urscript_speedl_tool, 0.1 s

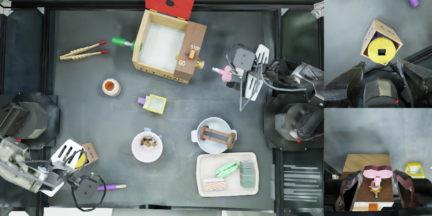R 209 755 155, -53 83 18, -30 1 -95, 53. L -270 751 -110, -2 100 2, -51 1 -86, 50. Camera 910, 0 100 6, 100 0 0

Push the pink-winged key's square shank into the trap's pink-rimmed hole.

speedl(in_tool([-0.016, -0.001, 0.024, 0.00, 0.00, 0.00]), a=5) # right
rq_move(95) # right
speedl(in_tool([0.000, 0.003, -0.006, 0.00, 0.00, 0.00]), a=5) # left
rq_move(57) # left
